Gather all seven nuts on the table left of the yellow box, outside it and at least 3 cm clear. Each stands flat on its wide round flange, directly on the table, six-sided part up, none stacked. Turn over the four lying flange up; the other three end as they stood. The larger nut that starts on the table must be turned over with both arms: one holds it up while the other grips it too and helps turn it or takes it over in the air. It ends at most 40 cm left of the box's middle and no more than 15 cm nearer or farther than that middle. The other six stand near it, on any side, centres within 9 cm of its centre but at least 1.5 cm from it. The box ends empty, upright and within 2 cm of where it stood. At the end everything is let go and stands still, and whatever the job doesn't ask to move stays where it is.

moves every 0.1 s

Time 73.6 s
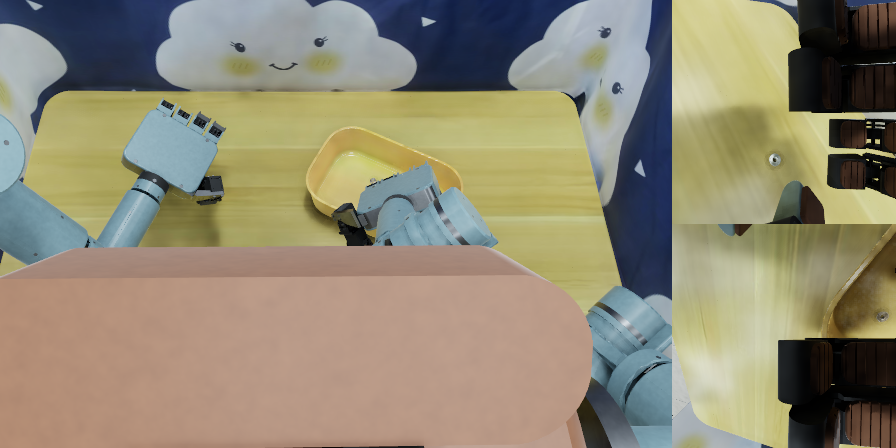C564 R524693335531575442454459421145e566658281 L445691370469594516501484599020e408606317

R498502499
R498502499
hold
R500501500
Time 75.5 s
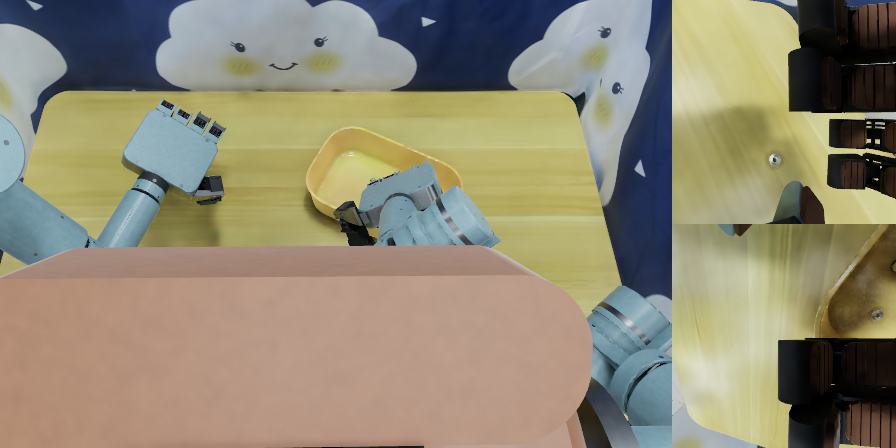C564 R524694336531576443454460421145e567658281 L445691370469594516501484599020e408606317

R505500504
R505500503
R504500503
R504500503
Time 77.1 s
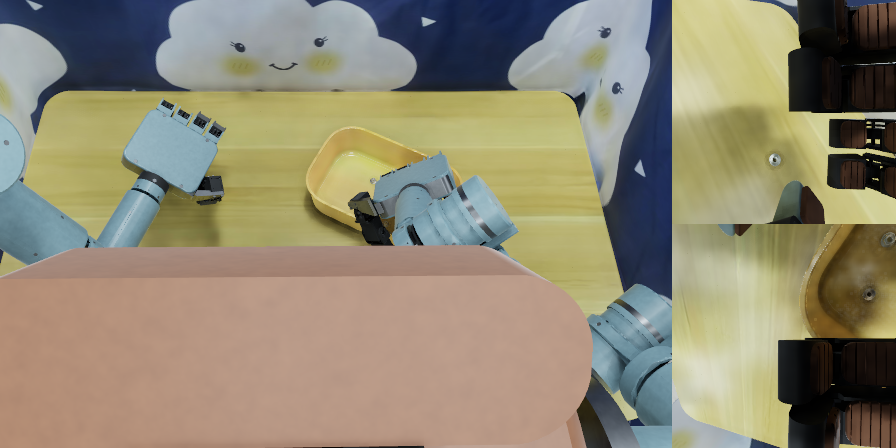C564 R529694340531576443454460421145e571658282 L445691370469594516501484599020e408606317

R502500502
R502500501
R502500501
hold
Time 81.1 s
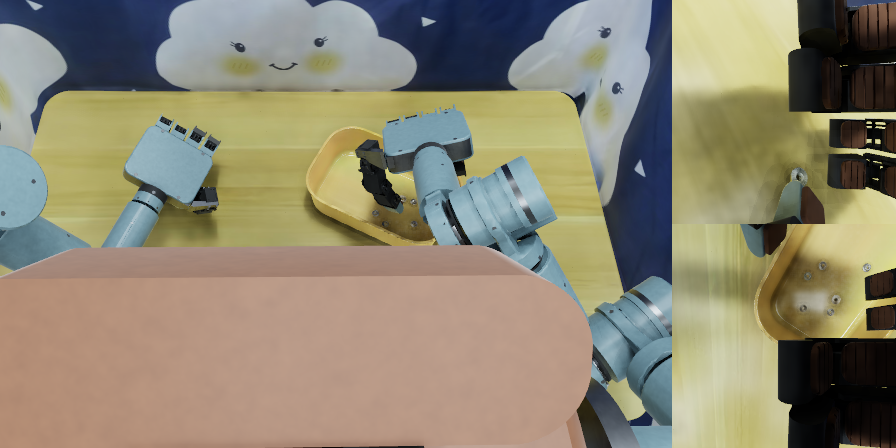C564 R525678353511590458458466416074e573657286 L440705373469594516501483599021e405619314

R496498511505501505481
R496498513505501505500
R497498512505501505500
R498498507503500503500
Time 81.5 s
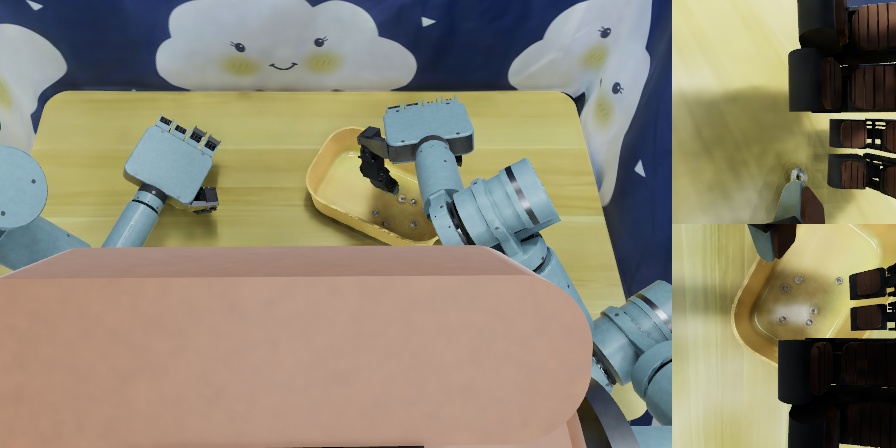C564 R523676358503593464460469414060e575658285 L440705373469594516501483599021e405619314

R498499506503500503481
R497498509504501504481
R498498508503501503500
R498498508503501503500
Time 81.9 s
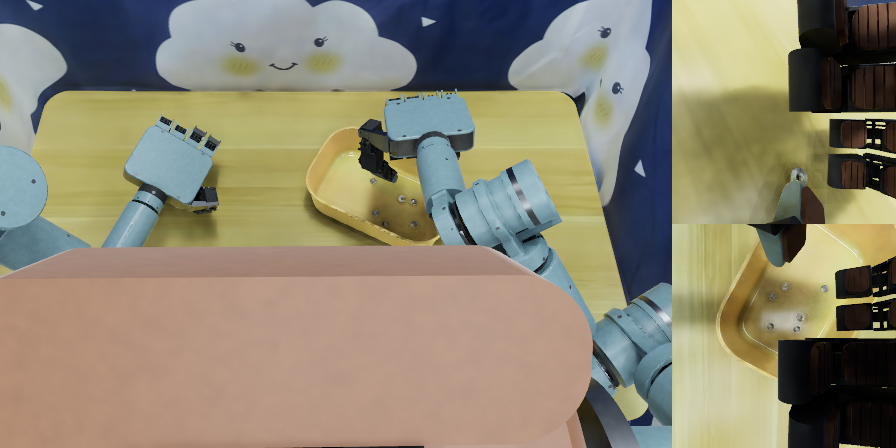C564 R522675360498595469461471413039e576658285 L440705373469594516501483599021e405619314

R498498507504501503500
R498499506503501503500
R498499504
R499499504502500502481
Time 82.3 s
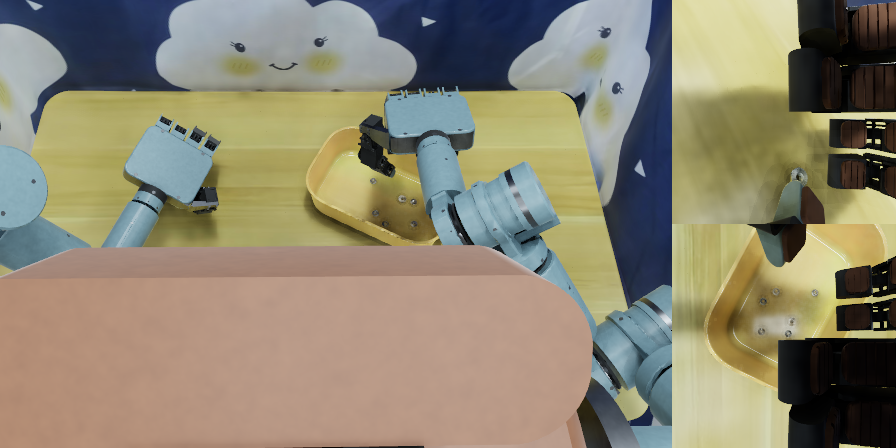C564 R521675363493596473461472412033e576659284 L440705373469594516501483599021e405619314

R499498505503500503481
R499500504
R498499504502500501500
R499499504502501502500
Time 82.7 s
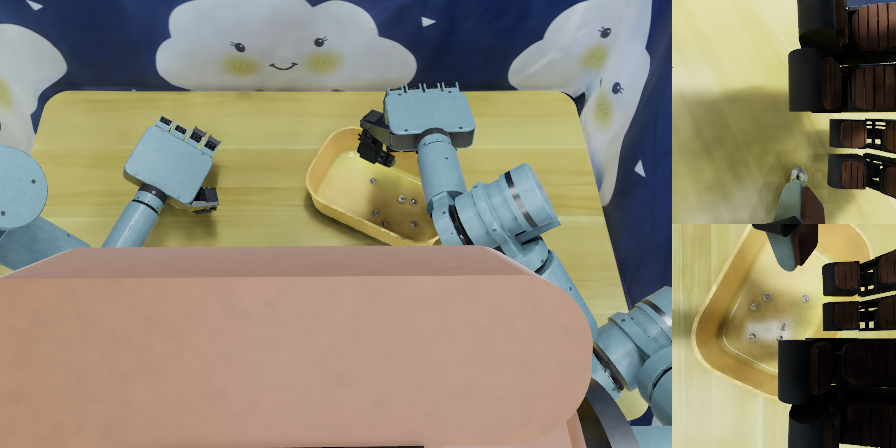C564 R520674365490597476461474412019e577659284 L440705373469594516501483599021e405619314

R500499503
R499499503501500501500
R498499503
R499500502501500501500
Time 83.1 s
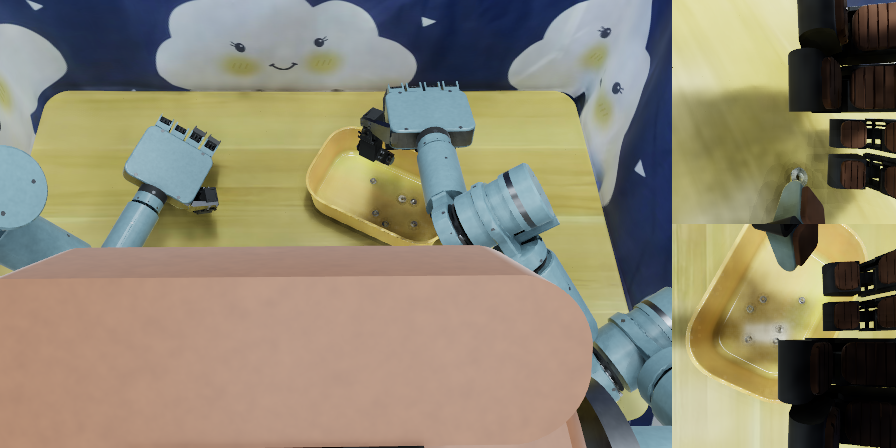C564 R520674366488597477461475411019e577659284 L440705373469594516501484599021e405619314

R499499502
R500499503501500501500
R500499503
R500500502501501501500
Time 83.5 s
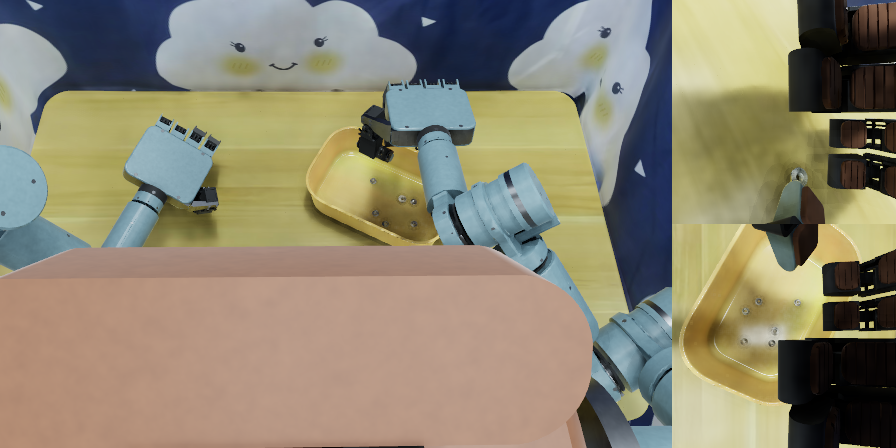C564 R520674368487597479461475411020e577660284 L440705373469594516501484599021e405619314

R499499502
R499499502501500501500
R499499502
R499499502501500501500
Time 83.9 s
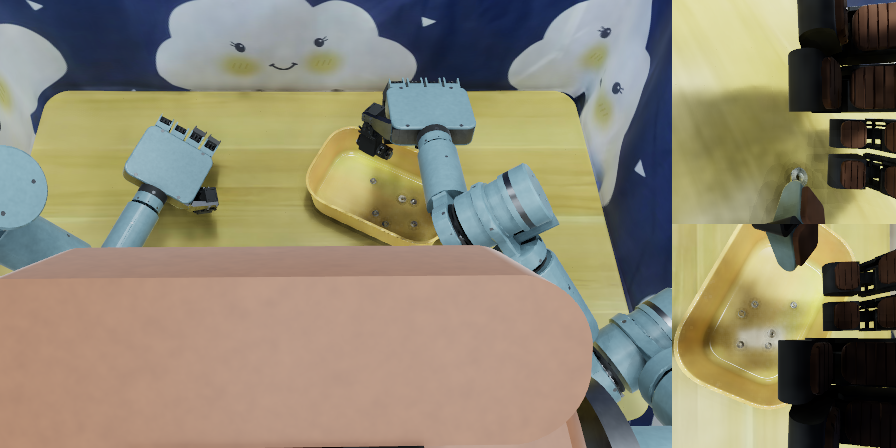C564 R519674368485597480461476411020e577660284 L440705373469594516501484599021e405619314

R499499502
hold
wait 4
L499501500
L499502500
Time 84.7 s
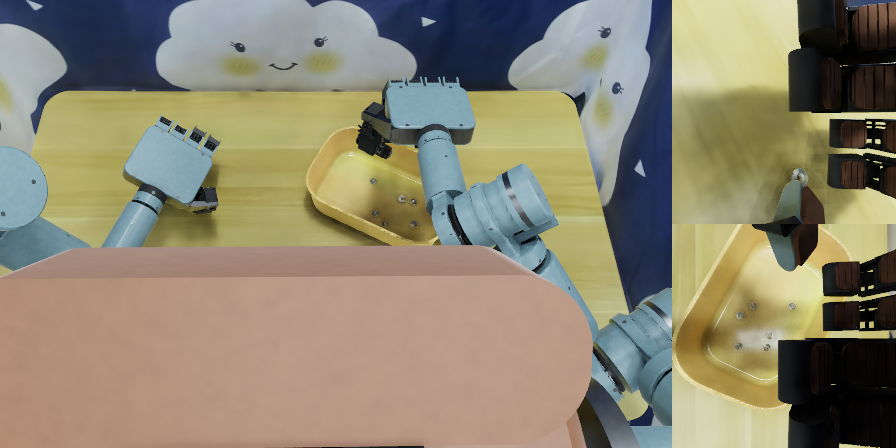C564 R519674369484597481461476411020e577660284 L440705373469594516501483599021e405619314

L498502500
L498501501
L498501501
L498502500
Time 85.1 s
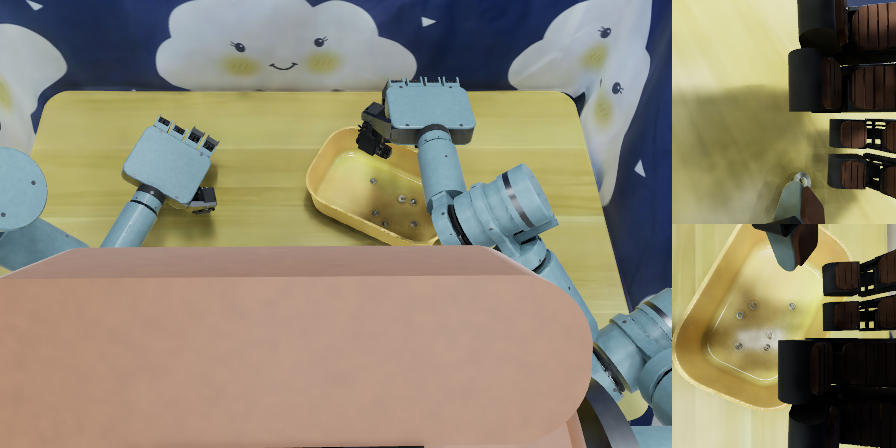C564 R519674369484597481461476411020e577660284 L439706373469594516501483599021e405620314

L498502500
L498502500
L498502501
L498502501
